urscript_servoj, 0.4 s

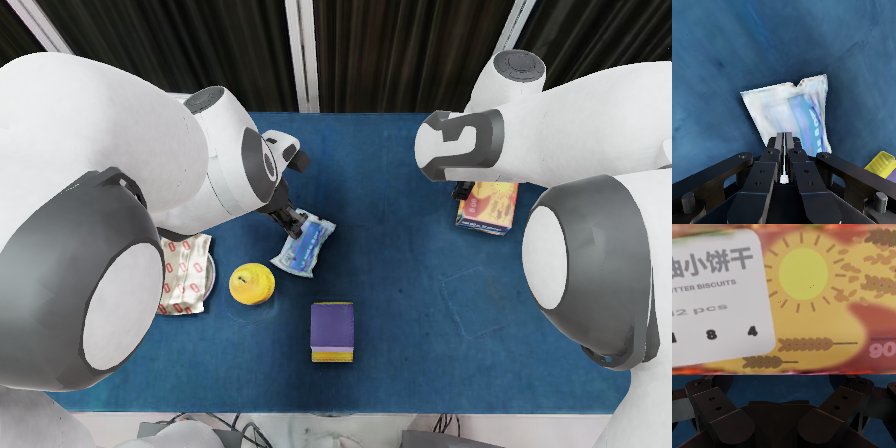R joints 11 30 -5 -122 4 152 58, 567 -198 20, 0 -1 -100, -98 19 0, 85. L joints -6 18 -4 -141 -36 145 6, 417 121 33, -19 -33 -93, -46 -81 38, 1. Camera 112 12 865, 36 3 -93, 9 -100 0
servoj([0.1910, 0.5287, -0.0901, -2.1323, 0.0781, 2.6524, 1.0145]) # right
rq_move(0) # right
servoj([-0.1112, 0.3057, -0.0750, -2.4552, -0.6218, 2.5304, 0.0980]) # left
rq_move(251) # left

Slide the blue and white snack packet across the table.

servoj([-0.1192, 0.2956, -0.0835, -2.4734, -0.6326, 2.5424, 0.0926]) # left
rq_move(255) # left
